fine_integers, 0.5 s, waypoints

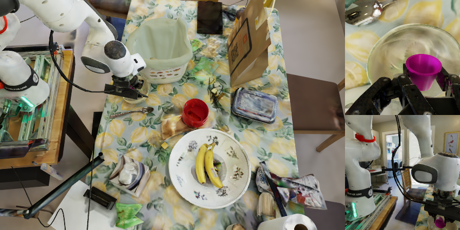R 424 24 80, 3 19 -98, -96 27 2, 42. Camera 558 -634 1072, 4 45 -89, 100 -7 1
42425,2423,7995,-18054,23864,2015,4224

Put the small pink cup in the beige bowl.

43280,3164,3195,-16763,25095,2017,5602
